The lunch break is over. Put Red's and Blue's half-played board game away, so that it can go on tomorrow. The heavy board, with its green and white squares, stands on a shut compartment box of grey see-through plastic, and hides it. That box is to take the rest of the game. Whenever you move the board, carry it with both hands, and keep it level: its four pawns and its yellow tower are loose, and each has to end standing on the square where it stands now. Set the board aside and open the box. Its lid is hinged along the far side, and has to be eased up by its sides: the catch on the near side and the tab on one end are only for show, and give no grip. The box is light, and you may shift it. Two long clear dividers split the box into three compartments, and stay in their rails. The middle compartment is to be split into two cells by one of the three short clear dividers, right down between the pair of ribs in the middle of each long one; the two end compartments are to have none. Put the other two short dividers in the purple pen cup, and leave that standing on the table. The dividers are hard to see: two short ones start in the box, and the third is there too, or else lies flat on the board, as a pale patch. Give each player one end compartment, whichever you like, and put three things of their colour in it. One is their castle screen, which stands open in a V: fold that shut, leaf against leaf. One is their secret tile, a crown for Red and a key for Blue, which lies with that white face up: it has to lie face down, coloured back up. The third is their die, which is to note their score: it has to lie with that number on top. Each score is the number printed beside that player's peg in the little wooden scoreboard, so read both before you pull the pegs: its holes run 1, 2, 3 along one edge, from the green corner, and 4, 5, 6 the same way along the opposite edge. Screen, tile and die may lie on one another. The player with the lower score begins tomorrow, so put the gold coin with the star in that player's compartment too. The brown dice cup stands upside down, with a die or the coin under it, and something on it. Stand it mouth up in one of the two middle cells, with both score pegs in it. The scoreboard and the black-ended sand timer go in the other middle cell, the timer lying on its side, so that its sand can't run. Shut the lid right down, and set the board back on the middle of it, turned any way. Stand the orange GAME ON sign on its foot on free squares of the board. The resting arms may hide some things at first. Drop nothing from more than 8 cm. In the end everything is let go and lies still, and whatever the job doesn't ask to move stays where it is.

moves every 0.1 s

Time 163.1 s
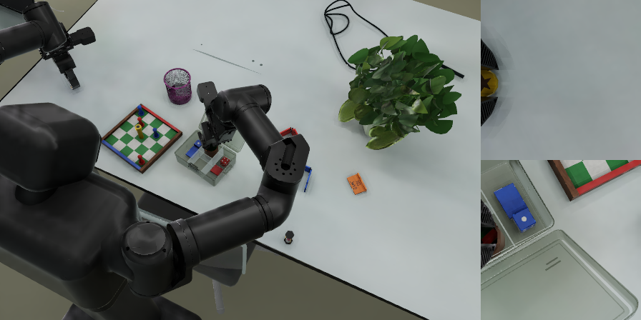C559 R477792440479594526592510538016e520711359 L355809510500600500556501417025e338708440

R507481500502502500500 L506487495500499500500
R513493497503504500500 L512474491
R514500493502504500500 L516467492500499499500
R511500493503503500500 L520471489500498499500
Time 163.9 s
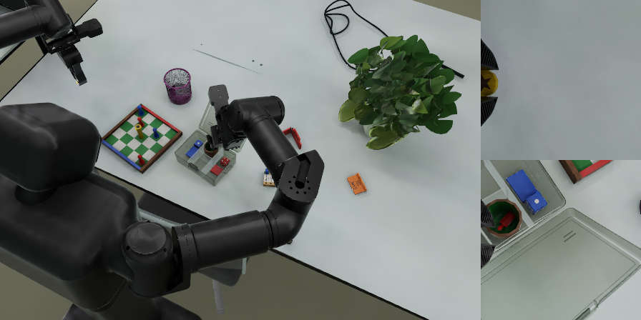C559 R485789436482592534595507530016e526710349 L367793500499600500560500420025e335700439

R510499495503503499500 L520481485500497500500
R513500493503504499500 L527477483
R506499495 L518486490
R508499495502502500500 L519493487500499499500
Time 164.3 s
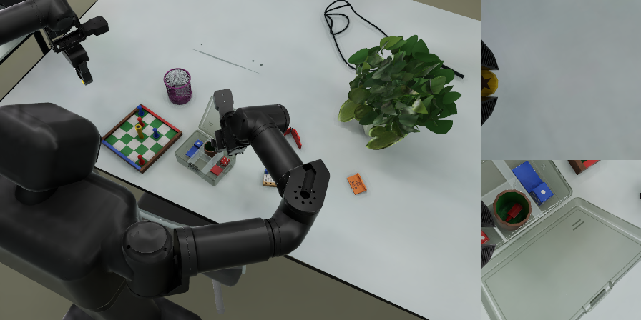C559 R488789434484591538596506527016e529711343 L374786495499600501562501422025e336699440

R511499495503503500500 L523494481500497500500e508496502
R514500493503504500500 L531492478499497499500e510494503
R512499493503504500500e506495485 L525493483501497501500
R512499493503504499500e505495485 L527497481500497500500
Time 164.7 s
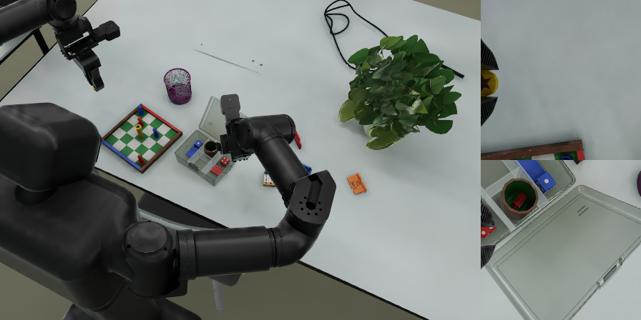C559 R493789432486589543597504522016e531710337 L386784486500600500565501424025e339699441

R513500493502503499500 L528501479
R508500495 L517501488
R508500495502502500500 L516501487500498500500e504487501
R509500494503503500500 L523499483e505484501
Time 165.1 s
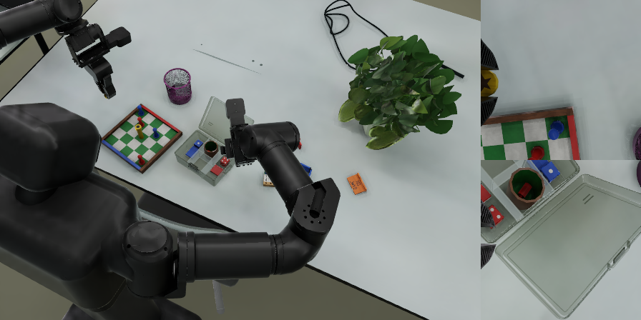C559 R497789430488588545598503519016e532710332 L396784479501600499568499427025e341698441

R512501492502504499500 L525499480501499502500
R508499496502503499500 L516500487
R508499496502502500500 L517500486500499501500
R510499495503503500500 L523499482501497500500
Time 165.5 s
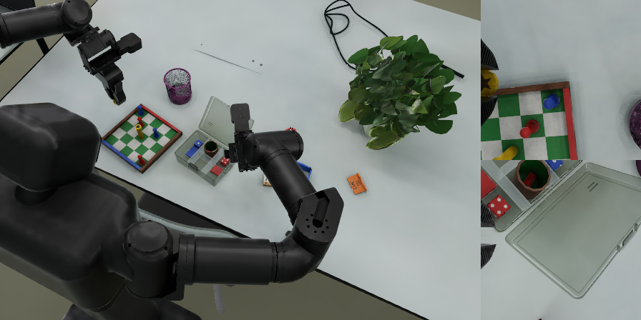C559 R500789427491587549599502515016e533710327 L405784472500600500570500429025e344695442

R513500493503504500500 L529499477
R508500495 L517500485
R508499495502502500500 L518500485500499500500
R509498495503503500500 L523500482500497500500
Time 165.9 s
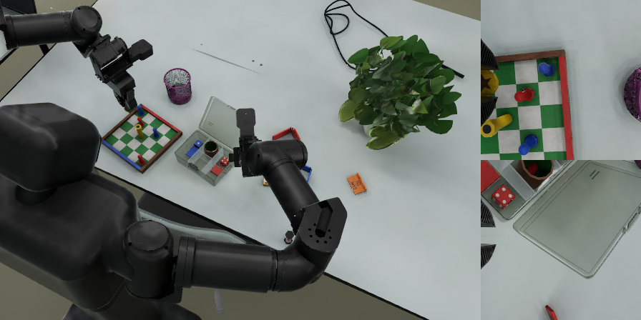C559 R504789425493585552599502511016e533709322 L414784465500600500572500431025e348695442

R512500493502504500500 L529500477500499500500
R508500496 L518499486
R509499496502502499500 L518499485500499500500
R511499494503503499500 L523499482500497500500
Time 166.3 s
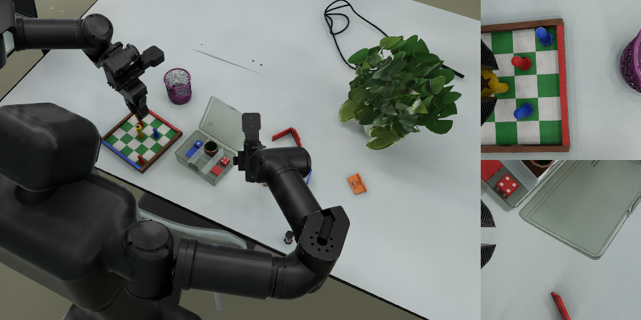C559 R508788423495584555600501507016e534709318 L424784458500600500574500433025e352694442

R512500492503504500500 L529500476
R507500495 L518501485500500501500
R507501494501502500500 L518503484500499501500
R510500494502503500500 L523504481500497500500
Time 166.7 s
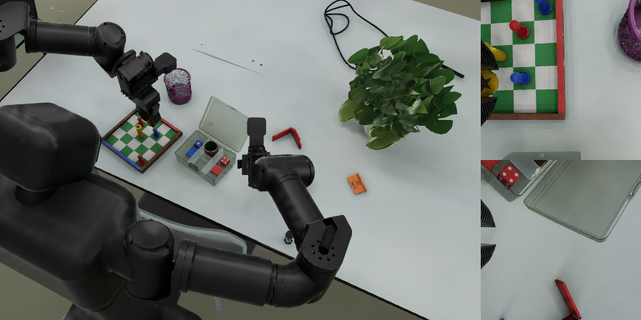C559 R511788421498582557600501503016e534708313 L433784451500600500576500435025e359695442

R513501491503504499500 L528505475e518512500
R507501494 L517503484e511512500
R507502494501502500500 L519506483499498500500
R510500494502503500500 L524509482500497500500
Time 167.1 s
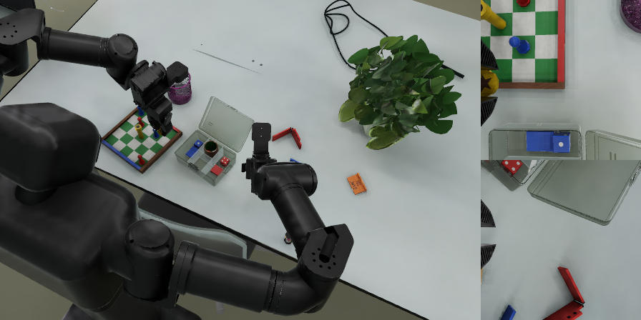C559 R515788419501580560600500499016e533707308 L442786444500600500578500437025e365698442

R512501492502503500500 L527510478500499500500
R507501494 L517507486
R506501495501502500500 L514506489500499500500e509513498
R506501496502502500500 L513506490500498500500e508515498
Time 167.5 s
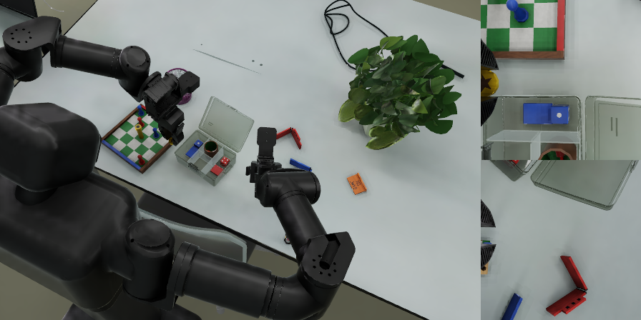C559 R518788417502578562600500496016e533706305 L450789438499600501579501438025e372702441

R506501495 L514506488
R505501495501501500500 L512504492500499499500
R504500497 L509503495
R503501497500501500500 L507503495
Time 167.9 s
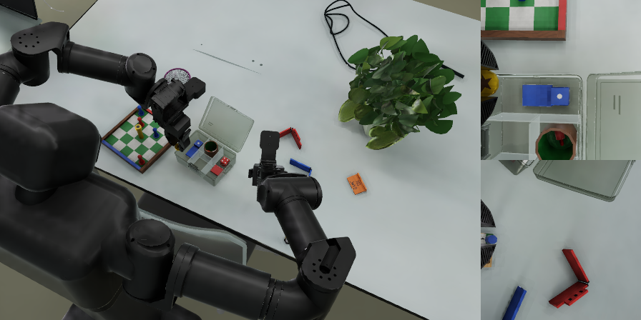C559 R520788416503577563600500494016e533706303 L454791435500600500580500439025e375705440

R503500498 L506502496
R503501498501501500500 L505502497500499500500
R503501498 L505502497e503509498
R502501497 L505502497e503510498
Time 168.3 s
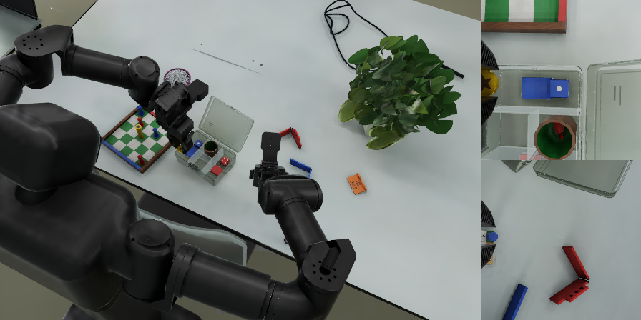C559 R521788416504577564600500493016e533706302 L456792433500600500580500440025e376706440

R502500498500501500500 L505502496
L503501498
hold
hold
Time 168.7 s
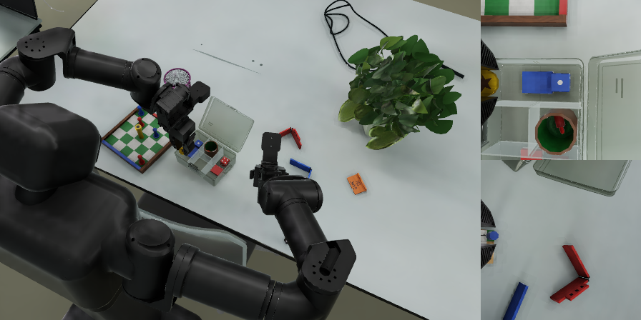C559 R521788415504577564600500493016e533706302 L457792432500600500580500440025e377708439

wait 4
R500510506500502500505 L500505500
R499518510500503500505 L500509500500499500500
R497520510500503500500 L499510500
R500511506 L499506500
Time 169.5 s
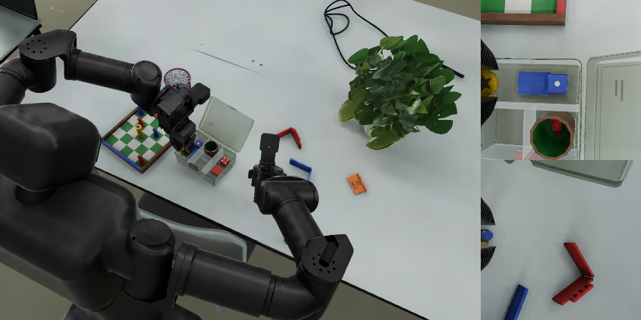C559 R521794418507576564599500489020e533709306 L457795433500600500581500441025e377709439

R500509504 L500504500
R501510505 L500504499
R500511504 L499505499
R500509503 L499504499
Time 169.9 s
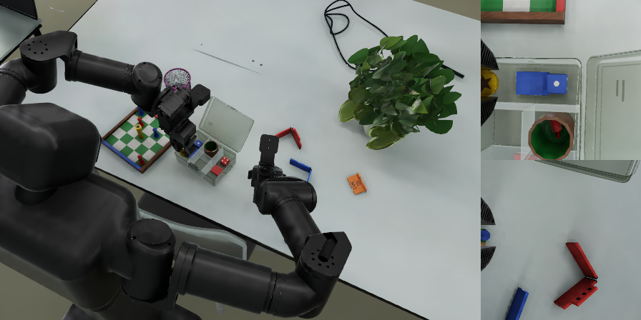C559 R521797420508576564599500488020e533711308 L457796433500600500581500441025e378710439

R500507503 L499503500
R499506503 L500503500e499507499
R499506503 L500503500e499507499
R500506503500501500500 L500503498
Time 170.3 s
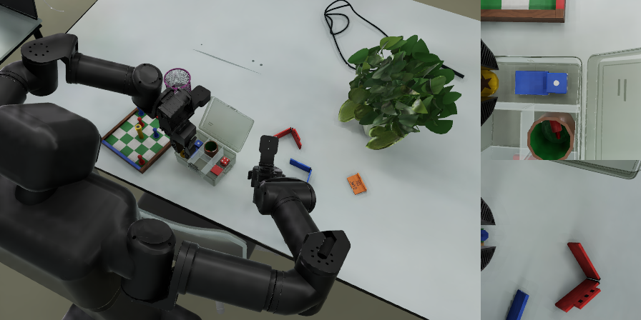C559 R521800421508576564599500488020e533712310 L457797433500600500581500441025e378712438

R500505503 L499502500
R500503502
hold
hold
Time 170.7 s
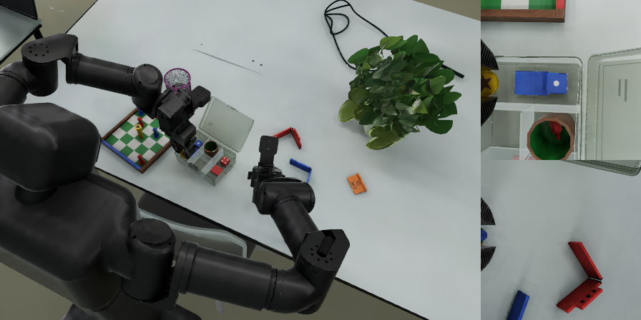C559 R521801422508576564599500487020e533713310 L457797433500600500581500441025e378712438

hold
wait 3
R499500500500500500487 L500500500500500500514
R499500500500500500487
R500500500500500500490
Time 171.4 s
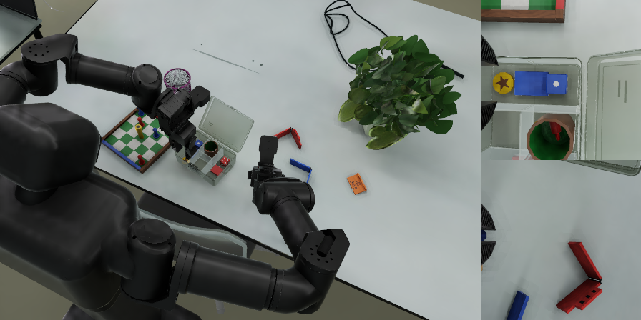C559 R521801422508576564599500487010e533713310 L457797433500600500581500441036e378712438

L500500500500500500495
L500500500500500500491
L500500500500500500493
hold
